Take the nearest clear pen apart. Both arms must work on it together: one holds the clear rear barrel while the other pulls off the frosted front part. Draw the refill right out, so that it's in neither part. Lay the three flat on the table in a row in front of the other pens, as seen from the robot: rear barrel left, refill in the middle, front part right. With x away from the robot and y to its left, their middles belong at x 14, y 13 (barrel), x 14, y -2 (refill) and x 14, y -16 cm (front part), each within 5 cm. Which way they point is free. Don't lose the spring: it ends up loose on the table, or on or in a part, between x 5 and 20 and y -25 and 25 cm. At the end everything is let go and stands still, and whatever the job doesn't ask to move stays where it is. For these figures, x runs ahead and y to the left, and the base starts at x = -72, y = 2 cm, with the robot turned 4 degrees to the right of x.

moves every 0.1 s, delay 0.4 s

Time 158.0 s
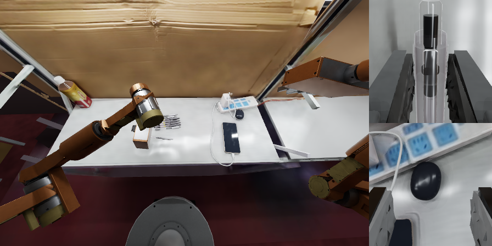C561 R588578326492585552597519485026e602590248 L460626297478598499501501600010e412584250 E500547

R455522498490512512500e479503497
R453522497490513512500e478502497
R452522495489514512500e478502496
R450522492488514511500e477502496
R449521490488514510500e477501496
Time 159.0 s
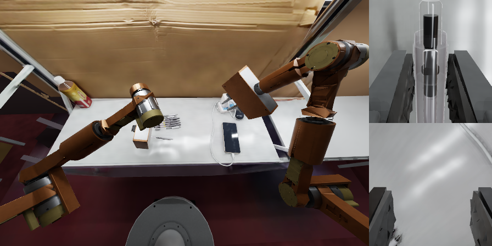C561 R542601322473592528561539431026e580592245 L460626297478598499501501600010e412584250 E500547

R455516480488513505500e480500493
R457515479488513504500e481499494
R459514480489512503500e482499494
R463513480490511502500e483499493
R466512480491511502500e485499493
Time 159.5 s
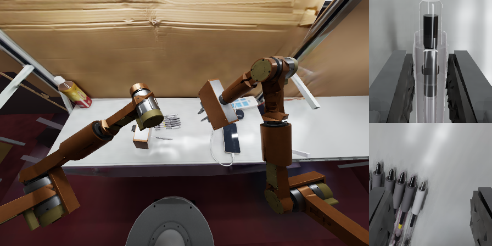C561 R516611313468594515534526410026e570592242 L460626297478598499501501600010e412584250 E500547

R469510481492510501500e486499494
R473509482492509501500e487498495
R476508484493508501500e489499496
R481507487495506500500e491499496
R485505489496505500500e492499497
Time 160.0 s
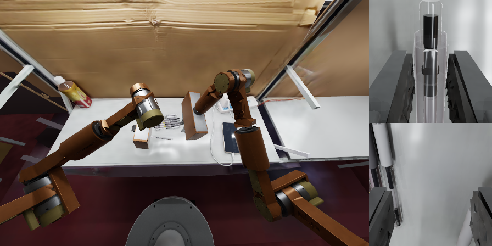C561 R498618303466594505512510401026e561592239 L460626297478598499501501600010e412584250 E500547

R489503492497504500500e495499498
R493502495e497499499
R497500498e498499500
hold
hold
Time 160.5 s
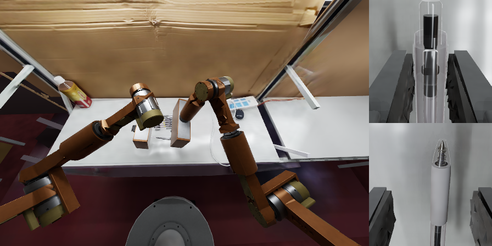C561 R488621297466594501500500400026e557591238 L460626297478598499501501600010e412584250 E500547

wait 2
R498504500
R496507500
R495508499
R495507499e510500508
R496506500e512500511
R499506502
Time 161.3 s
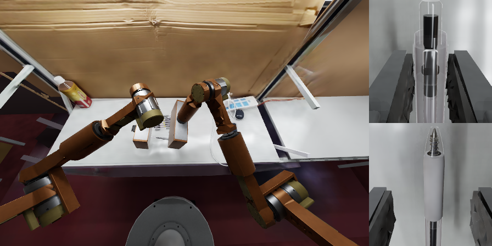C561 R486622296466594501500500400026e557591238 L460626297478598499501501600010e412584250 E500547

R498505500
R497504500
R497504500e507499507
R498504499e509499509
R499503501
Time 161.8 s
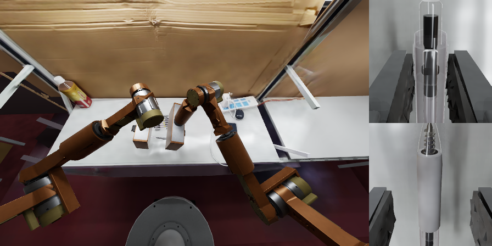C561 R484625296466594501500500400026e559591239 L460626297478598499501501600010e412584250 E500547

R498503501
R498502500
R499502500
R499502500e506499506
R499502499e507499508
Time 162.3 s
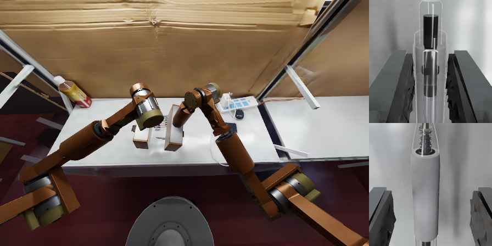C561 R483627296466594500500500400026e561591241 L460626297478598499501501600010e412584250 E500547

R500502501
R499502501
R498502500
R499502500
R499502500
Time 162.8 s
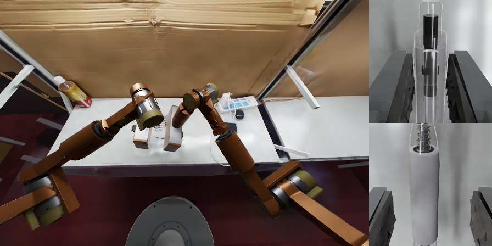C561 R482628296466594500500500400026e563591242 L460626297478598499501501600010e412584250 E500547

R499502499e505499505
R499502500e506498506
R500502501
hold
hold
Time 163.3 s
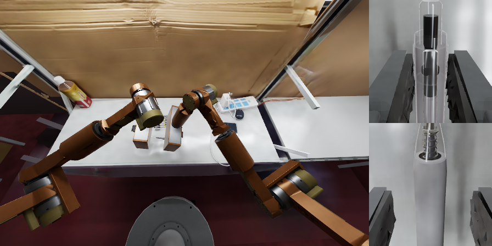C561 R481629295466594500500500400026e563591243 L460626297478598499501501600010e412584250 E500547

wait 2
R501500502
R502501503
R502501502499500500482
R501500500499500500482
R500500500500500500495
hold
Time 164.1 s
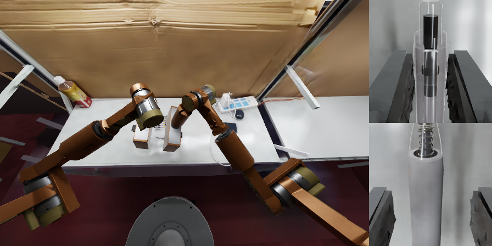C561 R482630296466594500500500400026e564591244 L460626297478598499501501600010e412584250 E500547

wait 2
R503501500
R507501500
R510502500
R511503500
R513503500
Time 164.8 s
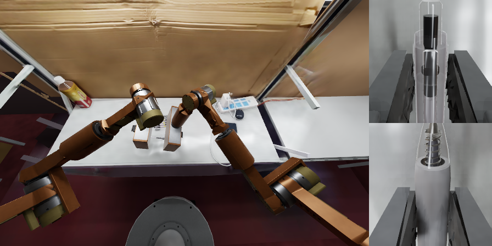C561 R482630296466594500500500400009e565591244 L460626297478598499501501600010e412584250 E500547

R513503500
R512503500
R510502500e512502502
R509502500e511501502
R509502501
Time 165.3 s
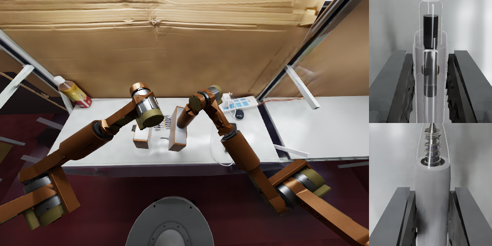C561 R488631296466594500500500400009e569592243 L460626297478598499502501600010e412584251 E500547

R508502500
R507502500
R506502500
R506501500
R505501500
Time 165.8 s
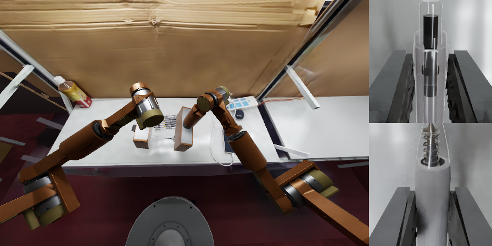C561 R493632297466594500500500400009e573593243 L460626297478598499502501600010e412584251 E500547

R504501500
R504501500
R504501500
R504501500
R503501500
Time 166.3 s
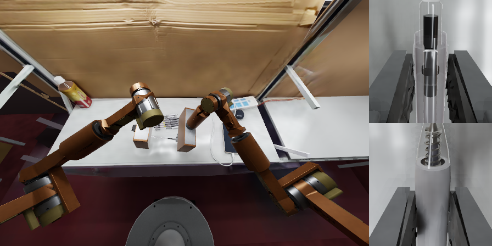C561 R495633296466594500500500400009e576594243 L460626297478598499502501600010e412584251 E500547

R503501500
R503501500
R502500500
R503500500
R503501500
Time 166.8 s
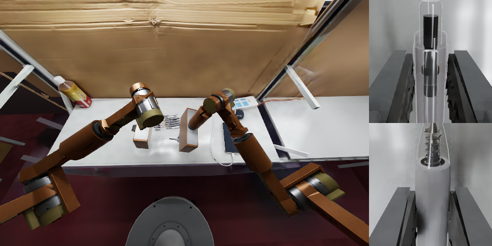C561 R497633296466594500500500400009e577594242 L460626297478598499502501600010e412584251 E500547

R502501500
R502500500
R502500500
R502501500
R503501500
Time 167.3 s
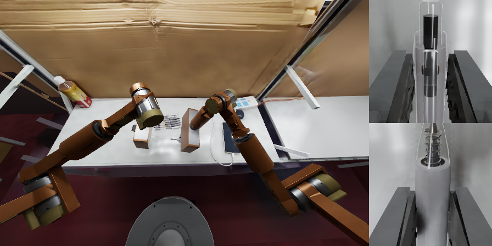C561 R498634296466594500500500400009e578595242 L460626297478598499502501600010e412584251 E500547

R503501500
hold
hold
hold
hold
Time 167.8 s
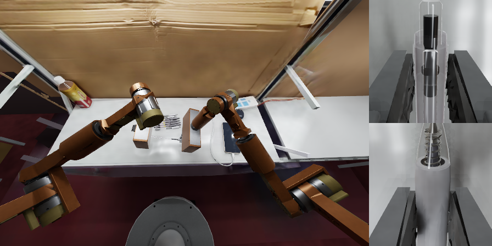C561 R500634296466594500500500400009e579595242 L460626297478598499502501600010e411585250 E500547

hold
L486501499500500498500
L471502498500500496500
L471503498500499497500
L476512497500498493500
L479518497500498490500
L480519496500497491500
L487513497500498494500
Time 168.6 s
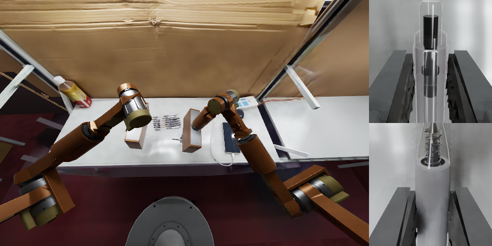C561 R500634296466594500500500400009e579595241 L451627297481598500501501600010e404588248 E500547

L491512498500499496500e481505494
L493512499500499497500e482504496
L493511499500499498500
L496509499500500498500
L498505499
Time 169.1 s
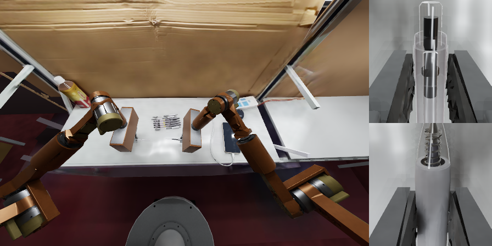C561 R500634296466594500500500400009e579595241 L444634296496600499499501600010e392595242 E500547

L499504499
L500504500
L500505500
L500505500
L499505500
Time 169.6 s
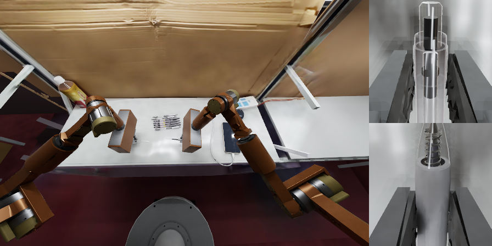C561 R500634296466594500500500400009e579595241 L442638296498600499498501600010e388596240 E500547

L500505500
L500503500
hold
hold
hold
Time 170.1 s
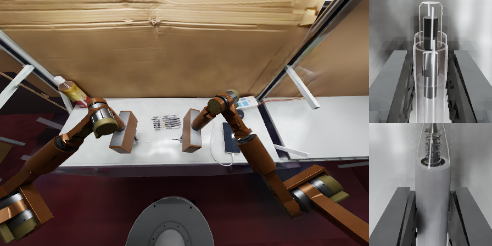C561 R500634296466594500500500400009e579595241 L442641296499600499498501600010e387596239 E500547

L500500500500499499513
L500500500500499500513
hold
hold
hold
hold
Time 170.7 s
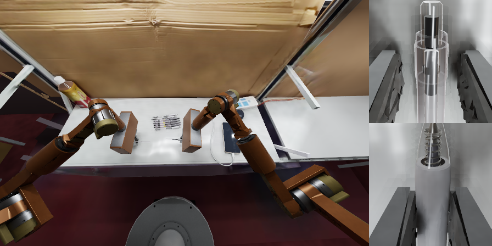C561 R500634296466594500500500400009e579595241 L442641295499600499498501600023e388596240 E500547

L505480500
L511460500
L523467503
L531482503
L531488502
L532489502
L534490502
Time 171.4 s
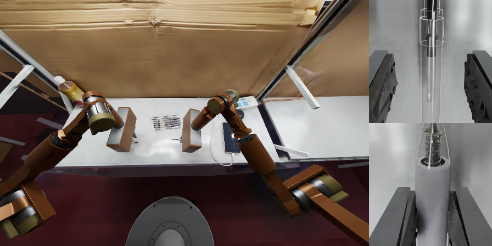C561 R500634296466594500500500400009e579595241 L446630296498600499497500600023e392594243 E500547

L535490502
L521494502
L521494502
L529493502
L533492502
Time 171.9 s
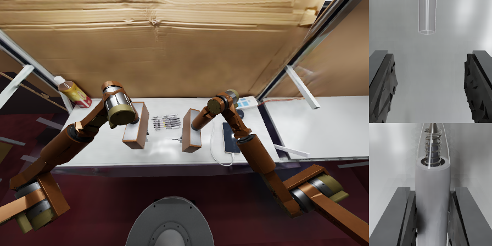C561 R500634296466594500500500400009e579595241 L463625297498600499497501600023e405589248 E500547

L521495501
L516499501500502501500
L517501500500502502500
L516500501500501503500
L513501500500501503500e507489509
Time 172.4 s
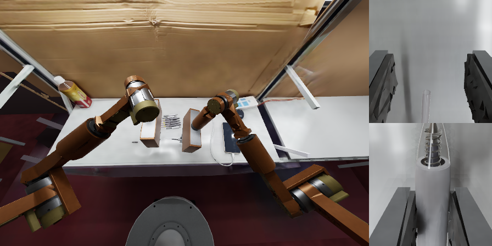C561 R500634296466594500500500400009e579595241 L476622298499600499497501600023e415583250 E500547

L511500500e504491509
L508500501500501501500
L506501501
L505500500500501501500
L505500500
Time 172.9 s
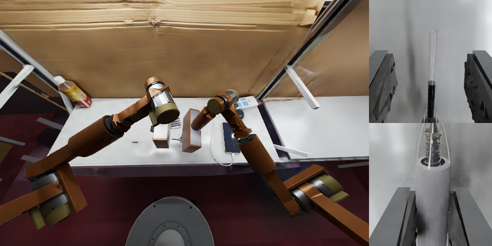C561 R500634296466594500500500400009e579595241 L484623297494600499500501600023e421579253 E500547

L505500500500501501500
L505501500
L504501500e500494506
L502500500e498496506
hold
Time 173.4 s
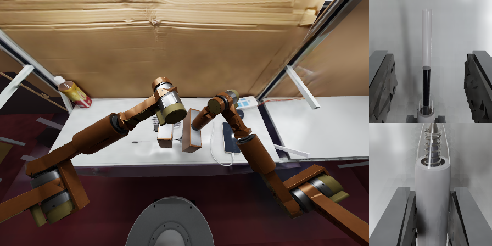C561 R500634296466594500500500400009e579595241 L485624298492600499500501600023e423577254 E500547

hold
hold
hold
L499507501500500501490
L498513501500500501490
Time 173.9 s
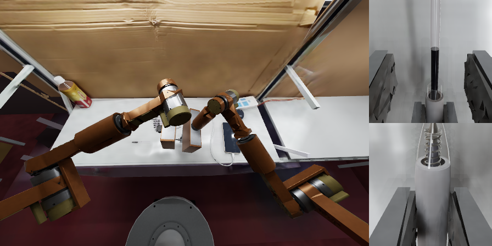C561 R500634296466594500500500400009e579595241 L488624297493600499502501600023e423575255 E500547

L498513501
L499508500
L499506500
L499507501
L499507501
L499505500e494500504
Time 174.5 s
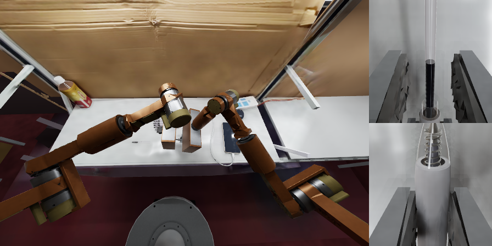C561 R500634296466594500500500400009e579595241 L487628297492600499501502600014e423576255 E500547

L499505500e493500504
L498505501
L499505501
L499504501
L499502500
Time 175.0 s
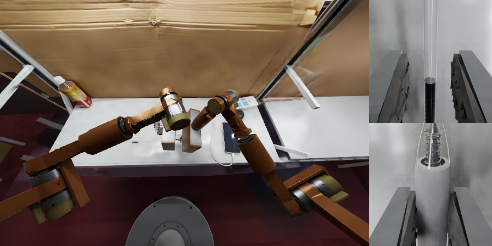C561 R500634296466594500500500400009e579595241 L486632297492600498502502600014e422576255 E500547

hold
hold
hold
hold
L500500499
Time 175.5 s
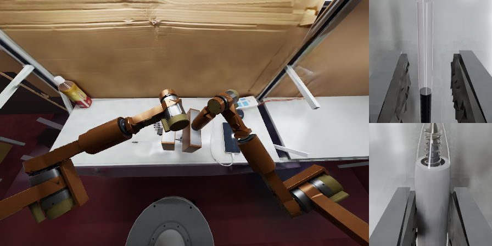C561 R500634296466594500500500400009e579595241 L486633298492600499501502600014e421577255 E500547

L500500499500500500492
L500500499500500500492
hold
hold
hold
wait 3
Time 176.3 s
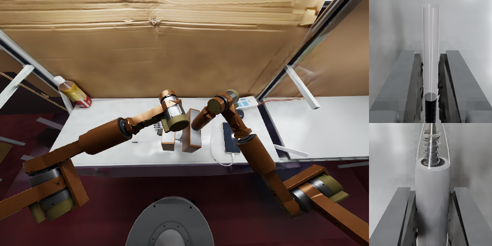C561 R500634296466594500500500400009e580595241 L486633297492600498502502600004e421577255 E500547

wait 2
R504500500 L496499500
R507501500 L493499500
R507502500 L493499501
R506502500 L494499500
R506501500 L494499500
R505501500 L494499500
R505501500 L495499500
R505501500 L495499500
R504501500 L496499500
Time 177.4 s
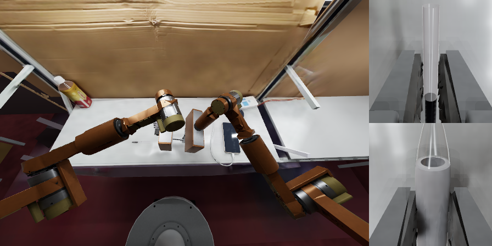C561 R503634296466594500500500400009e582596241 L483632297492600499502501600004e419578255 E500547

R504501500 L496500500
R503501500 L497500500
R503501501 L497500500
R502500501 L498499500
R502501500 L498499500
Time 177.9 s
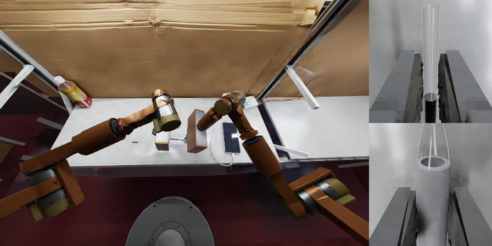C561 R505635296466594500500500400009e583596240 L481632297491600499502501600004e417579255 E500547

R503501500 L497499500
R503501500 L497500500
R502500500 L497500500
R502500500 L498500500
R503501500 L498499500
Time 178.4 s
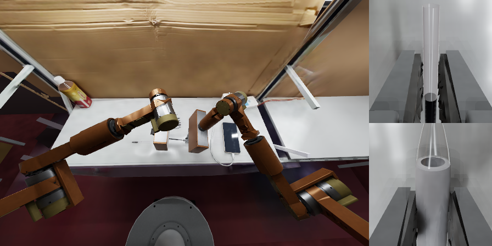C561 R507635296466594500500500400009e584596240 L480631297491600499502501600004e416579255 E500547

R503501500 L497499500
R502501500 L497500500
R502500500 L498500500
R502500500 L498499500
hold
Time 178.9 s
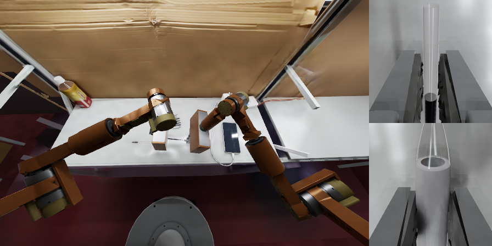C561 R508636296466594500500500400009e585596240 L478631297491600499502501600004e415580255 E500547

hold
hold
hold
R501501500500499496500 L500506500500499496500
R501502501500498492500 L500512499501499492500
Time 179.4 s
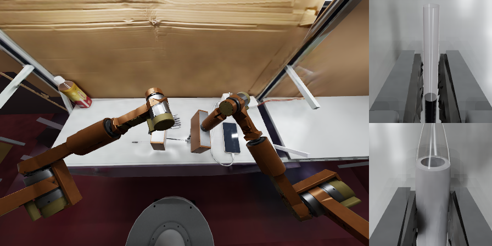C561 R508636296466594500500500400009e585596240 L478631297491600499502501600004e413581254 E500547

R501502502501498491500 L499514498500498491500
R500502501501498491500 L499514498500498491500
R501502501500498491500 L499514498500498491500
R500502501500499491500 L499514497500498491500
R500501501500499494500 L499508499500499494500
R504500500 L498504499
R508500501 L500503500
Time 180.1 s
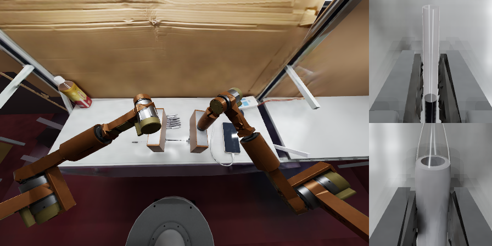C561 R510637296479598499503500400009e583594244 L478637297506600499499501600004e407586251 E500547

R507500500e502504494 L500502500
R508500500e502504493 L500502500
R508501500 L500502500
R507500501 L500502500
R505500501 L500502500
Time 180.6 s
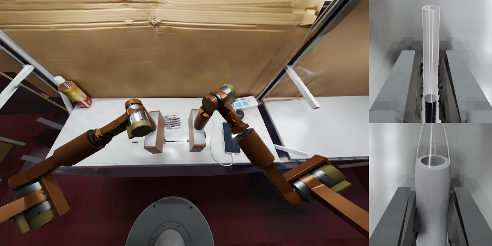C561 R512637297487599499505500400009e580593247 L478640296513599500498501600004e402589247 E500547

R505500500
R505500500
R505500500
R505500500
R504501500
